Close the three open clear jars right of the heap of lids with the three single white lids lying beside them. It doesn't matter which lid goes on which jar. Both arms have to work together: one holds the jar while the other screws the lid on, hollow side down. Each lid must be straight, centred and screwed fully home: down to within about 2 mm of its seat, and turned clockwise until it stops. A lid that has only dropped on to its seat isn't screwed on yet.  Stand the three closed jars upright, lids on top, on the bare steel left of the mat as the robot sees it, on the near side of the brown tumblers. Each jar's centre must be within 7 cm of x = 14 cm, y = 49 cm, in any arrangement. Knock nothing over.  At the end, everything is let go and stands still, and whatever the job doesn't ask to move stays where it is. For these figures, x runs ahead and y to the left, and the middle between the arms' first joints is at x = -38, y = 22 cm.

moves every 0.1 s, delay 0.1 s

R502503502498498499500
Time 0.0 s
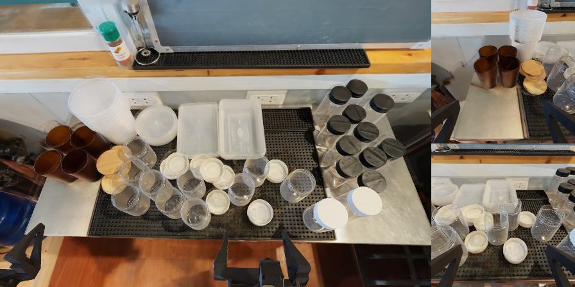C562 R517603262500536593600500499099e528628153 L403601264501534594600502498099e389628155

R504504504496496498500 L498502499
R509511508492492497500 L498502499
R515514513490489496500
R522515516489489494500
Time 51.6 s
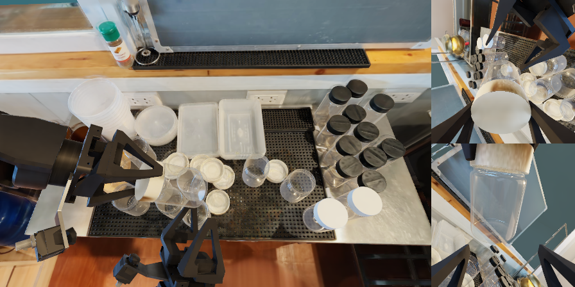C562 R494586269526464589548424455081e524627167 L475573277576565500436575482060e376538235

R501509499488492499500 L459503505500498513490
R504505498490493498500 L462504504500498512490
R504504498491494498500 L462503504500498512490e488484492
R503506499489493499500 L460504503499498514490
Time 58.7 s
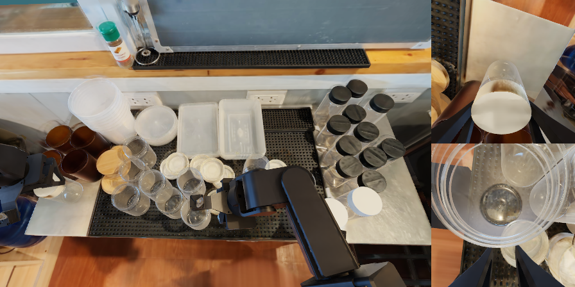C562 R500631276458591496489499599026e556576218 L397620288500600503403501475060e366532231

R493510496e499496503
R498512495
R498504499
R498500500
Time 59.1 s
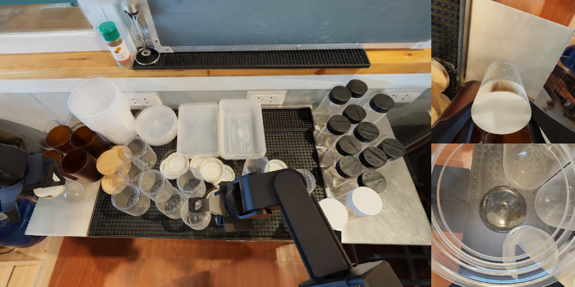C562 R498635274457590495489500599026e556576219 L397620288500600502403500475060e366532231

Re501497501
hold
hold
hold
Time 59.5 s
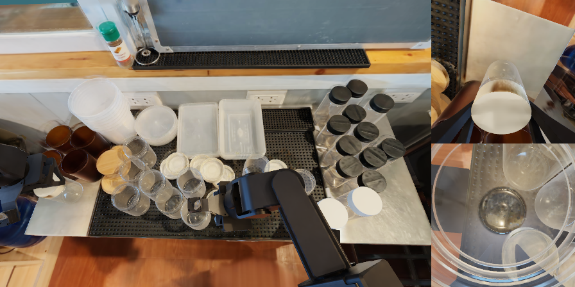C562 R497635274456590495489500599026e556576219 L397620288500600503403500475060e366532231

hold
R500500500500500500474 L500500500500500500522
R500500500500500500474 L500500500500500500522
R500500500500500500487 L500500500500500500517
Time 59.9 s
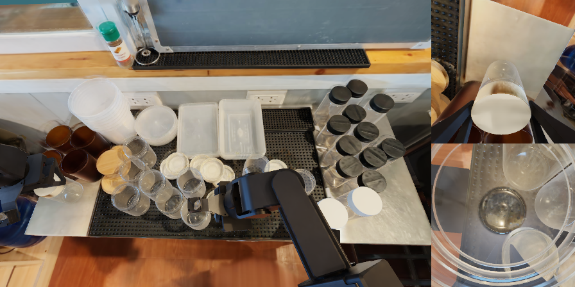C562 R497635274456590495489500599008e556576219 L397620288500600502403500475071e366532231

hold
hold
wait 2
R501498499 L501497500
R503495499 L500495500
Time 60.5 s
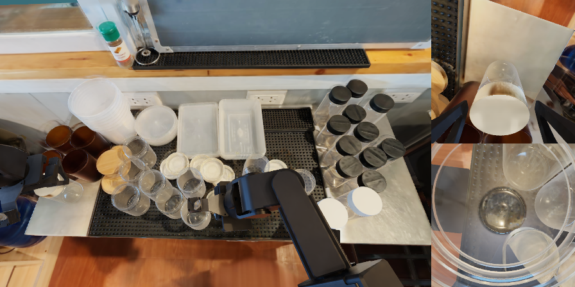C562 R497635274456590495489500599004e556575219 L397620288499600502403500475080e366532231

R505490498 L500488500
R509486498 L500482499
R510484497500500500497e514480500 L502469501501499498500
R510483497499501501497e515478500 L504462501501499496500
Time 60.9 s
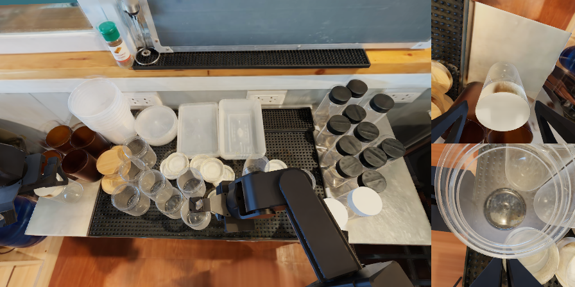C562 R499630274454589495490501600004e559572218 L398616288500600501403500476080e366529230

R513480496498501502497 L510464496499496492500
R512479495497502504497 L514468493497494488500
R514480494497502504497 L519472492496494485500
R514478495497503505497 L520473492496493485500
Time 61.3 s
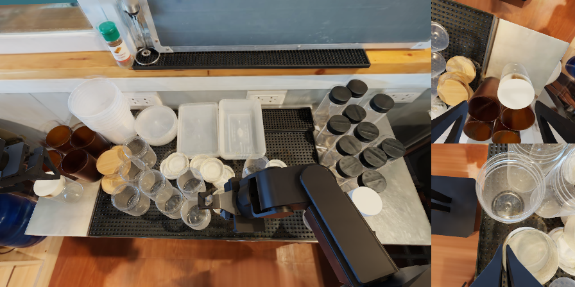C562 R503621272449585492493505600004e564565217 L405604285515599496406513469080e363525228

R512478495496504506497 L520473493497493485500
R510479495495503506497e512479496 L521473492497493484500
R503482495493504508497e508482498 L521473492496493484500
R498483496492506510497 L520476491496493484500
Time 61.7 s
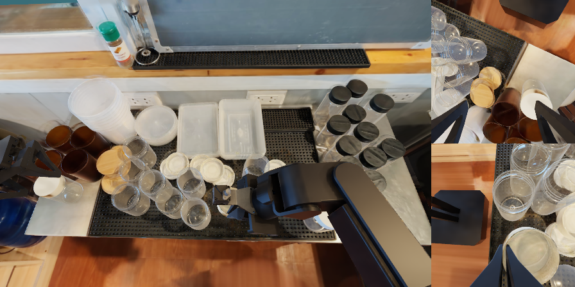C562 R505611270438578489497512599004e569559216 L415594281536593492414530459080e360525226

R494487496491507512497 L520478492496493484500
R494488495490508513497 L520481490495493484500
R493487496490508513497 L519488489495493485500
R493487494490507513497 L520491489495493485500
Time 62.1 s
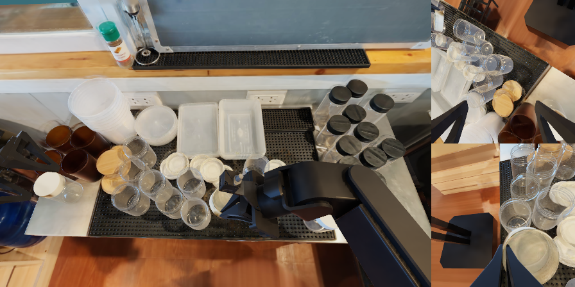C562 R501604269422562488505525597004e571556215 L425584278557582492427545449080e356528224

R491487493490507513497 L520494489495493484505
R490488492490507513497 L519496489495493484505
R490488491489506514497 L518496489494493484500
R490491489488506514497 L518495490494493485500
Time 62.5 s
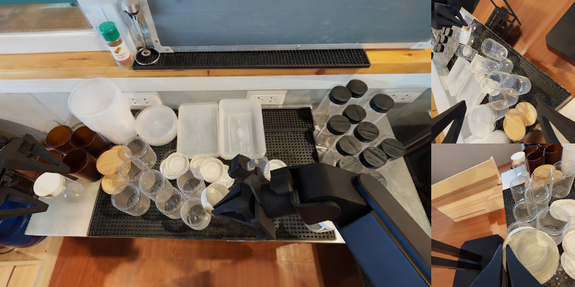C562 R496594269410542490508539592003e573556213 L436581274575566492444556439084e353537222

R490493490489506513497 L519495490495493485500
R489490489489506514497 L519496489495493484500
R489489490489506515497 L519497489495493484500
R489488489489506515497 L518497489495493485500
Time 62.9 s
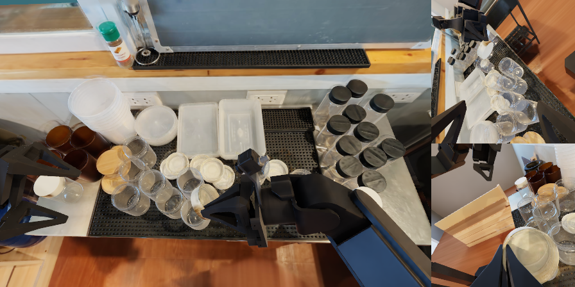C562 R492588268402521496508553584003e575559210 L446579271588547496464561429084e352548220

R489488491489507514497 L519495489495494485500
R489487490490506515497 L519495488495494485500
R488484490490506516497 L520496488494494485500e500534490
R488485491489506515497 L521497486494495485500e503536491
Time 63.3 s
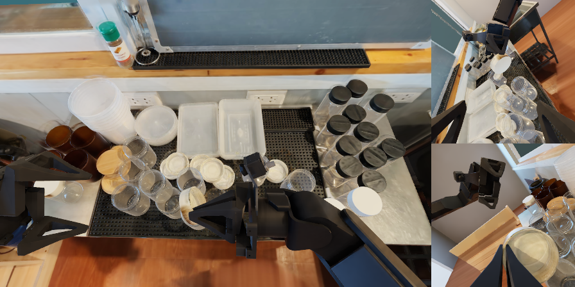C562 R488583266400499506504567574003e577562207 L453576268596528503484561422084e351559218

R489484490490506515497e505518487 L525496488495495485500
R489483491490506515497e504520486 L529496487496497488500
R489482490490506517497 L531497490498499492500
R488484490492505514497 L529500494499500496500
